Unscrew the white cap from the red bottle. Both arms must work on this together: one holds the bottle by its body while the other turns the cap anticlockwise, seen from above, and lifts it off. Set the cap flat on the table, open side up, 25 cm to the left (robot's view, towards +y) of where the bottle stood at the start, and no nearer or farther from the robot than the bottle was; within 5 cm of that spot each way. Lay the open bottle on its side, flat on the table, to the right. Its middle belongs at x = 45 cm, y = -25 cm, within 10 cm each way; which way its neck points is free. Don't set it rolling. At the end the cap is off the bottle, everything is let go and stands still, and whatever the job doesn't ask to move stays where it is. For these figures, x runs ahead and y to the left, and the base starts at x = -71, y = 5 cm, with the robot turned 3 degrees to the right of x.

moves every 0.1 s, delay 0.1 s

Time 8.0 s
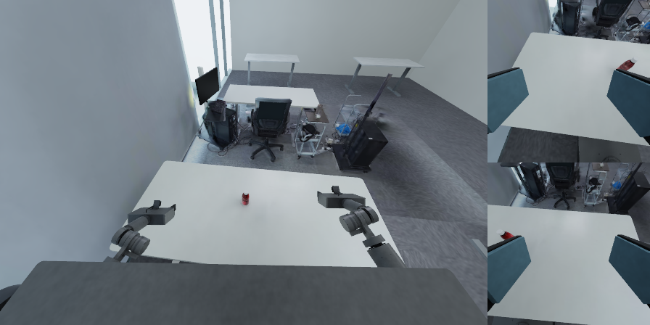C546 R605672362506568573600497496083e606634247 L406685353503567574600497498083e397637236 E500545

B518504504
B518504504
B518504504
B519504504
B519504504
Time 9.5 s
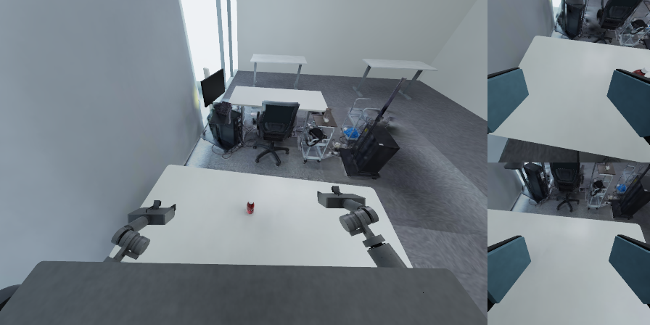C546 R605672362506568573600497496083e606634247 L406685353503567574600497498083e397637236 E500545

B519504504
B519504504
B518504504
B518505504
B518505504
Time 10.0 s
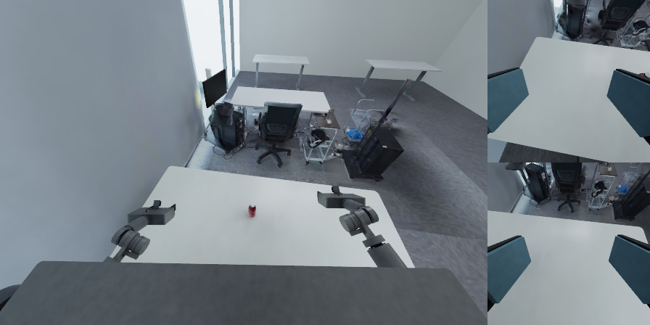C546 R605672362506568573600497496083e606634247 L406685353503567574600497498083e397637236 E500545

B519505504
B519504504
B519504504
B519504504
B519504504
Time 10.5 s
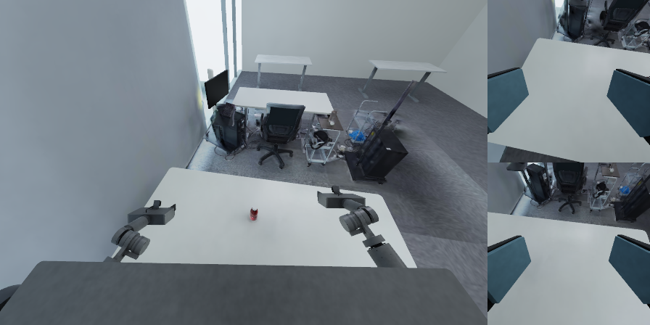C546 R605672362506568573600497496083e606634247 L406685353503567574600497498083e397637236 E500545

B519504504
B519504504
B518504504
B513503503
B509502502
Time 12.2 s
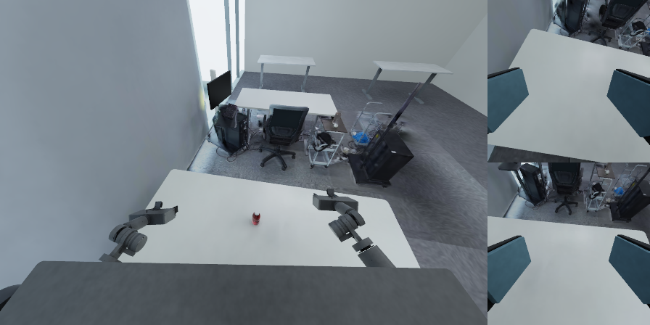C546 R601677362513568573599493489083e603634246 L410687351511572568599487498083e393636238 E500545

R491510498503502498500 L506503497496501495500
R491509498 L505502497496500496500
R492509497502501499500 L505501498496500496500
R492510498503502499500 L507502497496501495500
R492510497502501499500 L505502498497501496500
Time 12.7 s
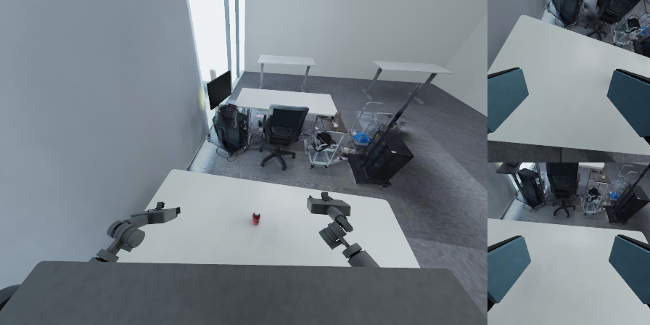C546 R597681361517564575599491485083e597635244 L413688349518576562598479498083e390636241 E500545

R492509498503500499500e499500496 L505502497496501496500
R491510498504501499500e500500496 L506502497495501496500
R493509497503500498500 L505502498496500497500
R492509497503500499500 L505502498496500496500
R491510498503500499500 L507502496496501495500
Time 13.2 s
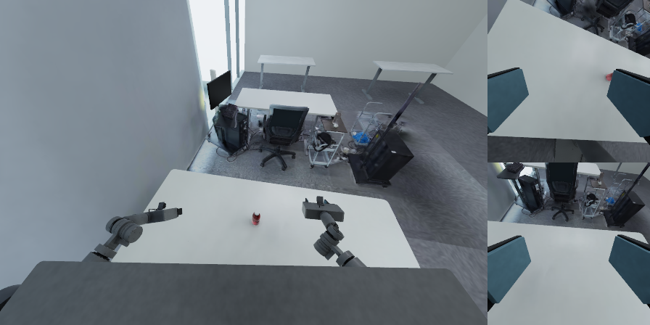C546 R593685360519558579598490484083e595635242 L416690348524579556596472499083e387635244 E500545

R492509498503499499500 L505502497496501497500
R493509498503499500500 L505502497496501497500
R492511498503499500500 L506502498495501496500
R492509498503499499500e505499503 L505502498496501496500
R492509498503499499500e507499504 L506502498496501497500
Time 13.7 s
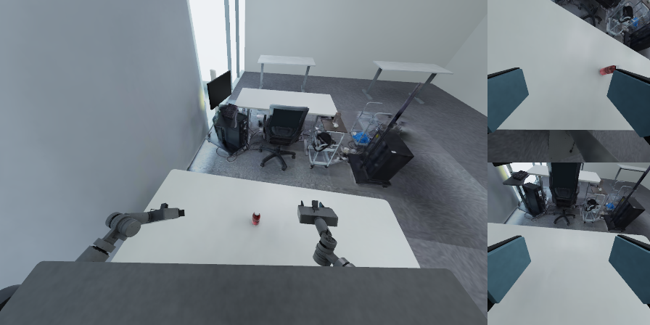C546 R588690359519553583598490484083e593635241 L419691346531582549593464500083e385634248 E500545

R492510498504498499500 L506503496495501497500
R493509498503499500500 L505501498496501497500
R493508499502499500500 L505502498495501497500
R492509499503498500500 L507503497494501496500
R493508499503498499500 L505502498496501497500
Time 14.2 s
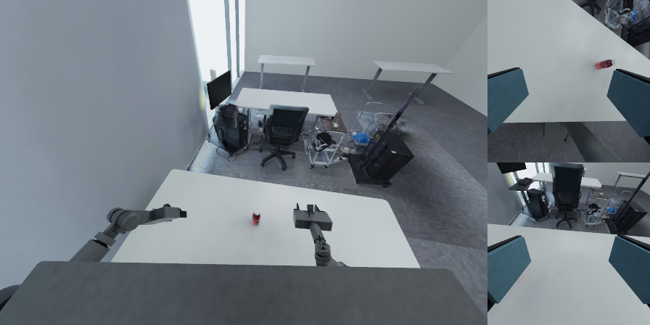C546 R583695358517548586599491486083e595635243 L423692344537584540591459502083e384632252 E500545

R493509498503498499500 L505501498496501497500
R491509499503498500500 L506502496494501496500
R493508499503498500500 L505502498495501497500
R493508499503498500500 L505502498496501498500
R491510499503497500500 L507502497495501497500
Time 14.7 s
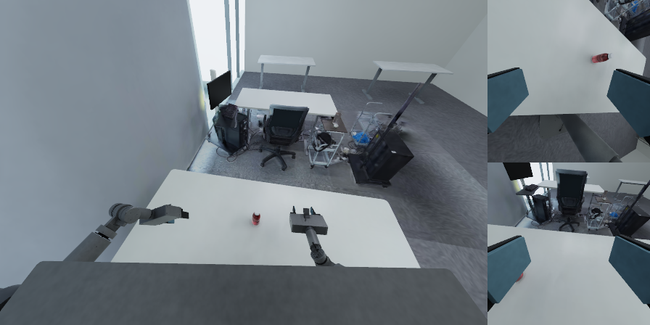C546 R579700358514543589599492488083e595634247 L426694342543585532589454504083e383631257 E500545

R492508499502497500500 L506502497495501497500
R493508499502497500500 L505502498495501498500
R491509499503497500500 L506502497495501497500
R492508499503498500500 L505501498496501497500
R492508499502498500500 L505502498495501498500
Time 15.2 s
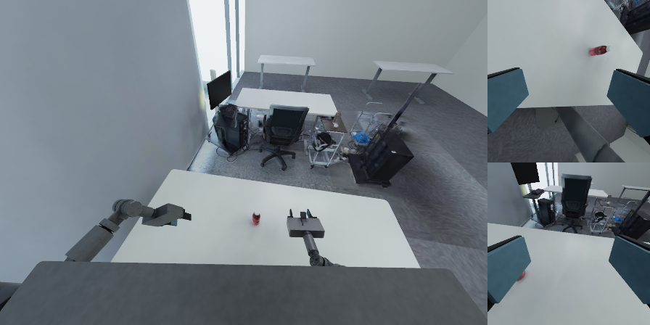C546 R576705357510538592599493493083e592632253 L429695340547585522586450507083e383630262 E500545

R490509499502497500500 L507502497494502498500
R491507500502497500500 L506501498495501498500
R490507500502497500500 L505502498495501498500
R490509500503496500500e492510503 L507502497494502497500
R492510499502497501500e496513500 L506503498495501497500
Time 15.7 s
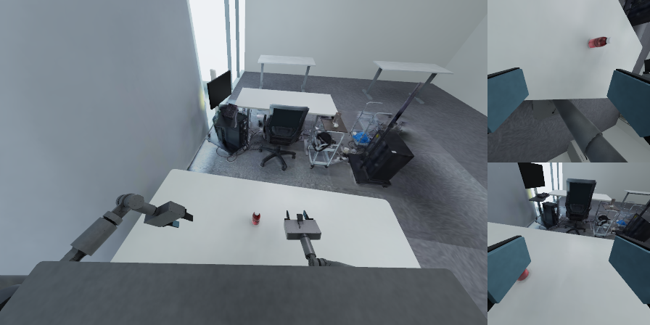C546 R572707356505535594600493497083e584629260 L432694338551585512585448510083e384627267 E500545

R492510499502497500500 L505503498495501498500
R491511498502497501500 L506504497494501498500
R493511498502497501500 L505504498496501498500
R493510499502497500500 L505503498495501498500
R491511499502497500500 L506503497494501498500
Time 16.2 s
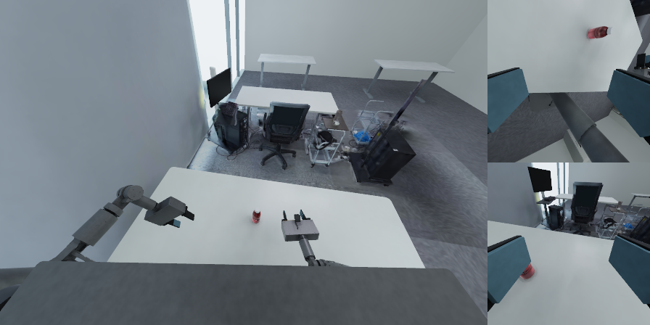C546 R567705356499531595600494503083e583629260 L435689336555584502583446514083e384625272 E500545

R492510499501497501500 L506503498495501498500
R493510498501497501500 L506504498495501498500
R491510499502496501500e510519495 L506503497494501498500
R492510500501497501500e497511501 L505504498495501498500
R495512498501497500500 L506504498495501498500
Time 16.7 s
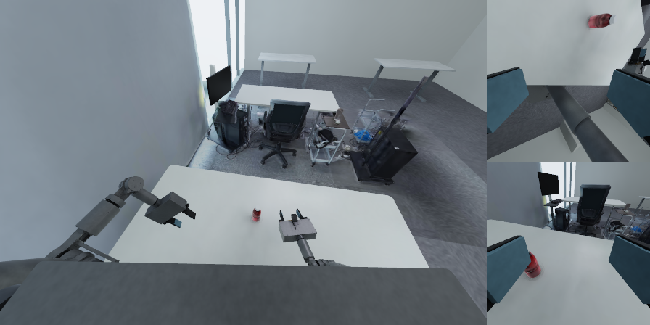C546 R563704355493528596600496508083e583629259 L438684334558581492581444518083e385622278 E500545

R489510499502495499500 L507502497494501498500
R492510499501497501500e500512503 L506503498495501499500
R492510499501497501500 L506503498495501499500
R493511500501497501500 L507503497494501498500
R493510499501497500500 L506504498495501498500
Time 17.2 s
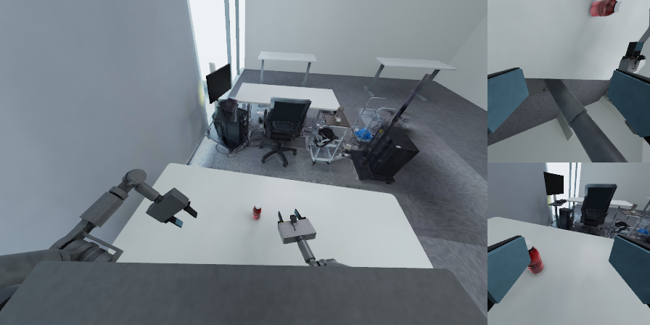C546 R559703355487527596599496514083e582628260 L441679332560578482580444522083e387619283 E500545

R492510499501496500500 L505503498495501498500
R491511499501496501500 L506503497494501498500
R493510499500497501500 L506503498495501499500
R493510499500497500500 L506503497495501498500
R491510499501496500500e507515500 L506503496494501498500
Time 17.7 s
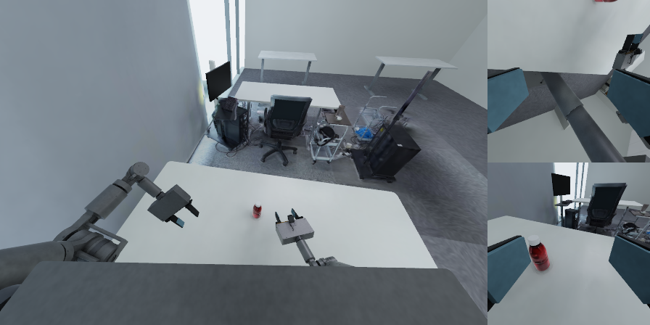C546 R555702354481525595598497521083e583628260 L444675331561574473579444527083e389616288 E500545

R492511499501496501500e509515500 L506504498495501499500
R495511500500497501500 L506503498495501498500
R493512500500496500500 L506503497494501498500
R493510499500497500500 L506503498495501499500
R493510499500497500500 L506503498494501498500
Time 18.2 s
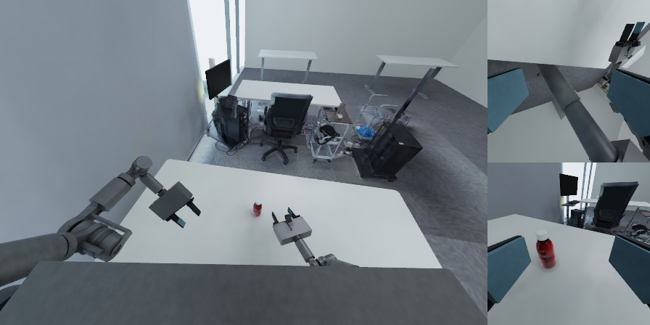C546 R551701354474524593596498527083e584628260 L447670329563569464578445531083e392612293 E500545

R490510500500496501500e511515500 L507502496493501498500
R493510500500496501500e499509502 L506503497495501499500
R495511500500497500500 L506504498495501498500
R490511500500496499500 L507503497494501498500
R492510499500496500500 L506503498495501499500
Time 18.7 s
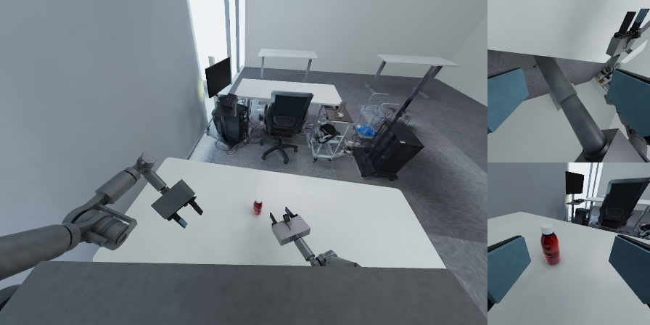C546 R547700354468525591594499534083e583627262 L450666327564563456577447536083e395606298 E500545

R493510500500496500500 L506502498495501498500
R493512500499496500500 L506503497494501498500
R493510500 L505503497495501498500
R493510500500497500500 L506502498495500498500
R492512500499496500500 L507503497494500498500
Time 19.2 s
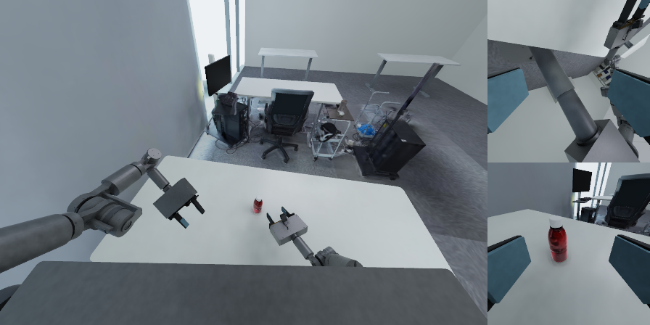C546 R542700354461525589592499540083e584627263 L453662325565556448576448540083e400599304 E500545

R494510501499497500500 L506503497495501498500e512489516
R494510501e493508502 L506502498
R493511501e484507502 L507503498
R491510500 L505502498e489545480
R492509500 L505501499e480566470
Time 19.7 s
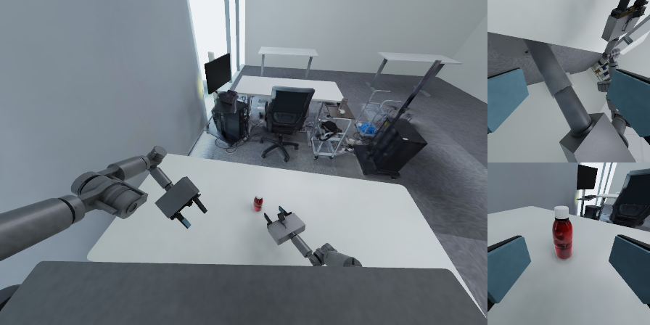C546 R540700354459526587590500543083e582626264 L456658323565552445575449542083e407587310 E500545

R491508501e507512501 L513498497e475578465
R496509500e499509502 L515497497e472580465
R493509499e494507504 L516495497e470584464
R494511497e495507505 L516495497e466588464
R496514495e495508505 L512502491e454574471
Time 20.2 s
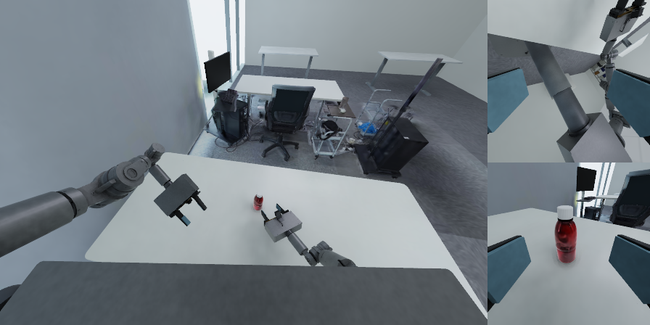C546 R535698356459524588591501542083e581627263 L456655325567552448574450545083e411590307 E500545

R499514497e494508505 L513499481500507499500e454553481
R498509500e493507504 L517499472498509498500e469538486
R499505502e492505504 L510503476497507499500e486525492
R499505501e493504504 L502504492
R500504501e492501505 L501502499
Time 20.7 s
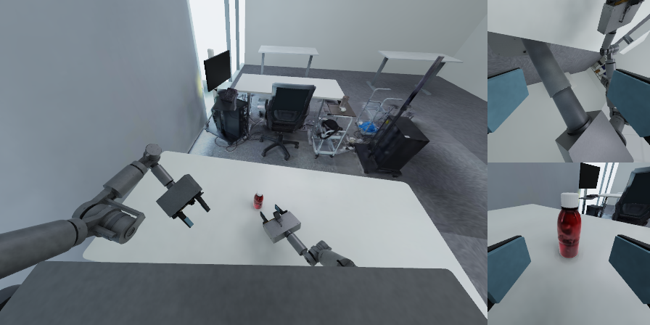C546 R534698356458526587590499544083e581627263 L460651321566551445575449542083e401604300 E500545

R498503501e494502505 L502502500
R498503501e494500506 L502501499
R499504501e496502506 L502502499
R499503501e496501506
R500503502e497502505 L501502499
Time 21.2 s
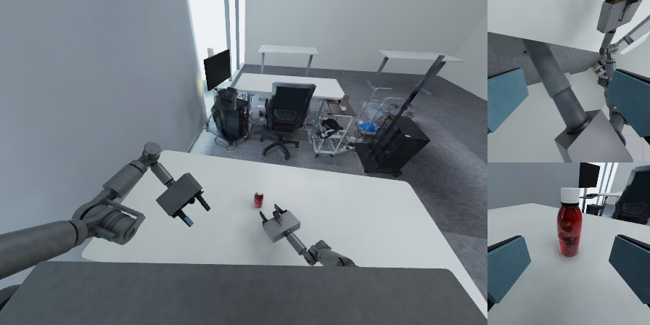C546 R534698356458526587590499543083e580626263 L461650321566551445575449542083e401605300 E500545

R498503501e497500505
R499503502 L501502499
R499502501 L502501500
R499503501 L502501500
R499503501 L501501499
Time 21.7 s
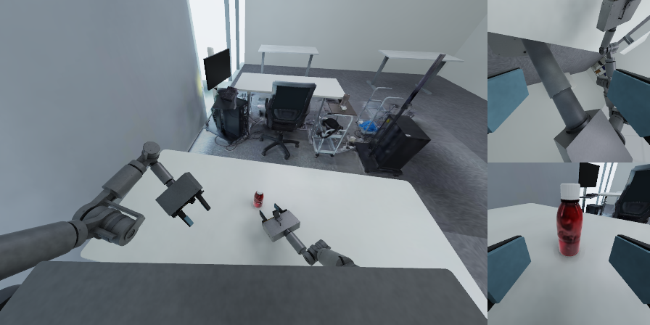C546 R533697357458526587590499543083e579626264 L461648321566551445575449542083e401606299 E500545

R499503501 L501502499
R498503501 L501501499
R499503501 L502501499
R499502501
hold
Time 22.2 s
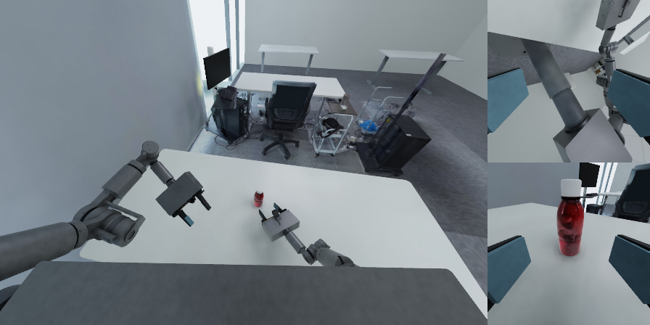C546 R533697357458526587590499543083e578626264 L462647320566551445575449542083e401606299 E500545

hold
hold
hold
R498504504
R497507509
R496508510 L500502501
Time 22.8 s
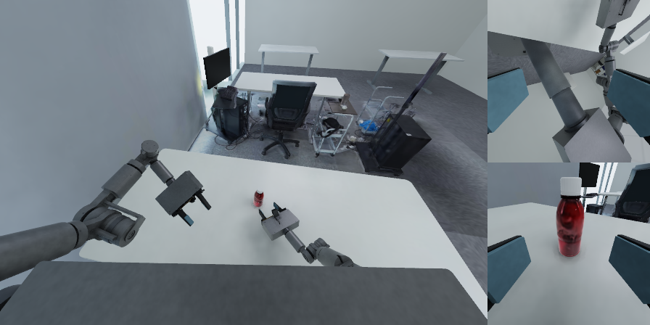C546 R533696358459526587590499543083e578625265 L462645320566551445575449542083e401606299 E500545

R495507510
R495507511e504512509
R495508511e505512510 L500497500
R496507512 L499497500
R496506512 L499496500
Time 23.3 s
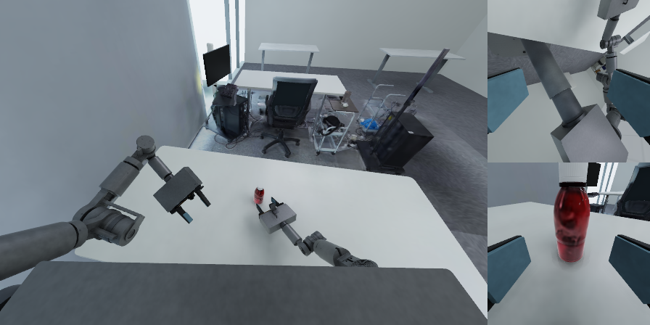C546 R530692364458526587590499543083e578623269 L462639320566551445575449542083e401606299 E500545

R495505511 L500495499
R494506511 L500495499
R494506511 L500495500
R494505511 L499495500
R494504511 L499495500
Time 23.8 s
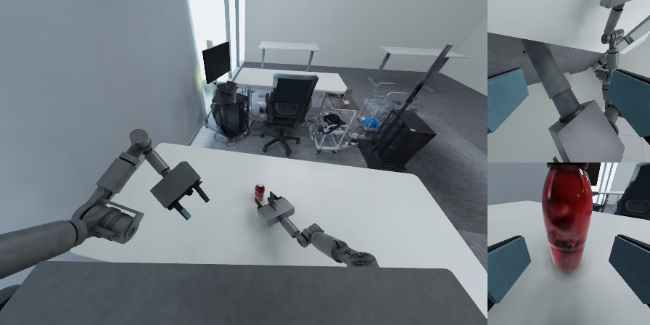C546 R528688370459526587590499543083e578621272 L462632320566551445575449542083e401605300 E500545

R494505511e503510509 L500496500
R494505511e503511510 L500495499
R494504512 L500495499
R495504512 L500495500
R494504511 L500495500
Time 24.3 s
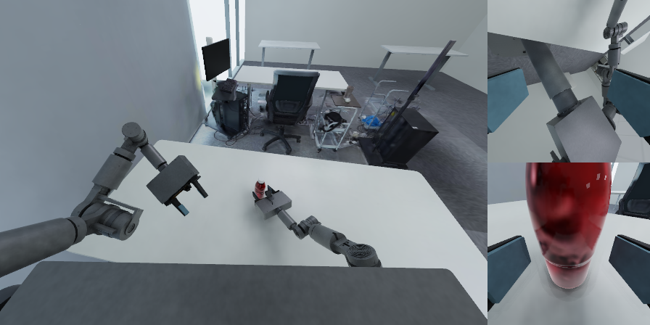C546 R525682376458526587590499543083e577618276 L462625320566551445575449542083e401603301 E500545

R496503507 L499495500
R497502505501500500494 L500495500
R497502506501500500494e504506507 L500494499
R497503506500500500492e497505503 L500496499
R498505504500498498494e499505503 L500496500
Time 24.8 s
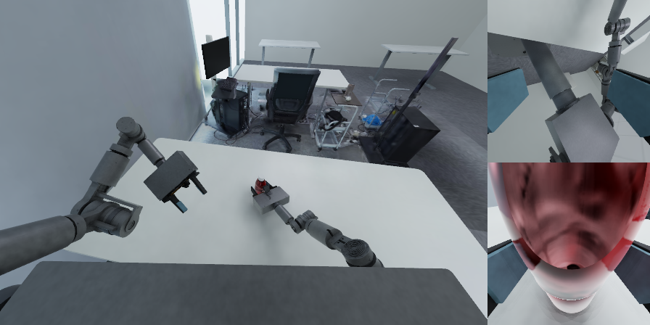C546 R522678380459525588590500543077e575616278 L462620320566551445575449542083e401602302 E500545

R499503503500500500494 L500497500
R499501502 L500497500
R499501500500500500487
R499501500500499500487 L500498500
R500501500500500500487
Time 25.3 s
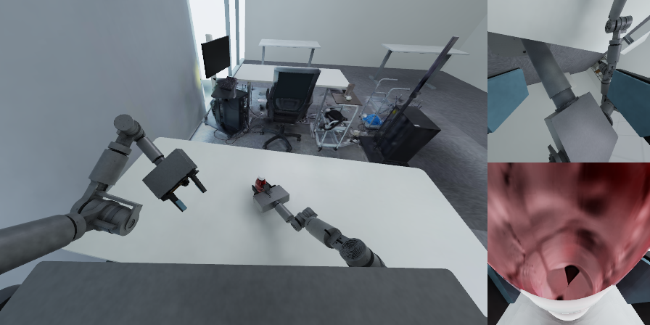C546 R522678381458525587590500543062e574616278 L462619320566551445575449542083e401601302 E500545

R500501500500500500487
R500501500500500500487
R501500500500500500487
R500500500500500500487
R500501500500500500487
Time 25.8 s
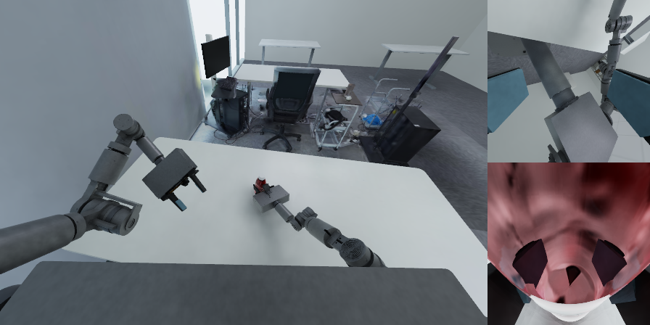C546 R522678381458525587590500543047e574616278 L462618320566551445575449542083e401601302 E500545

R499501500500500500494
R500501500500500500494
R500498500500500500494
R500495499500500500504
R501490499
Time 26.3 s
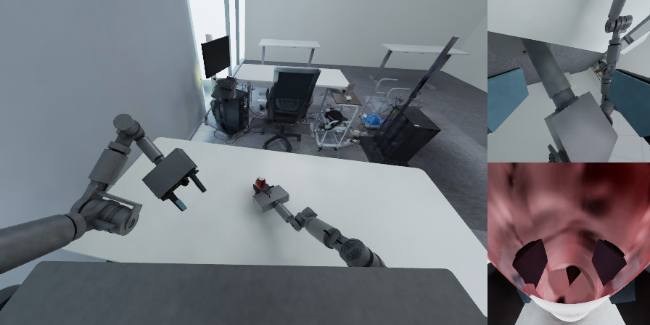C546 R522678381458525587590500543047e575616278 L462618320566551445575449542083e401601302 E500545

R501488499e541496519
R500487499e550500522 Le500505501
R501476504501501503500e542501514 L500505500
R503481503 L500502500
R503490499
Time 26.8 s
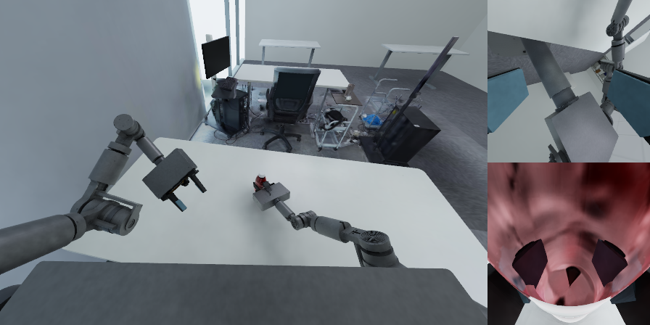C546 R522671380458525587590499543047e587615283 L462618320566551444575449542083e401601302 E500545

R501495499
R502501500
R501503499
R500503499
R500502499
R500502500
